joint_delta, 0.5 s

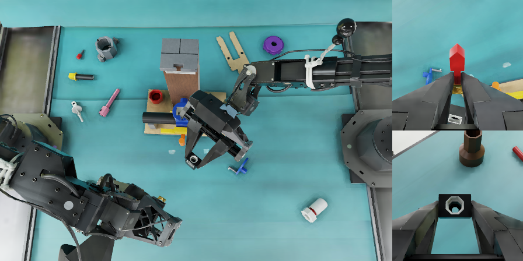R joints -14 11 19 -108 -54 76, -52 13 173, -67 55 -50, 65 76 -3, 27. L joints -25 2 3 5 74 93, -154 89 213, 0 -21 -98, 49 85 -18, 5. Camera -158 -3 784, 26 2 -96, 0 -100 -2

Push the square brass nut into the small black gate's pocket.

R505501486504501500473 L593593385472618706495
